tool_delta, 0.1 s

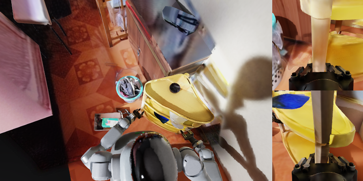R 406 1353 157, -40 54 74, 88 2 47, 30. L 65 1419 340, 57 61 55, 69 0 -72, 31. Camera 1559, 0 93 36, 100 0 0

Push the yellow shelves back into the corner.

R502539496498501499470 L533510525498503501469
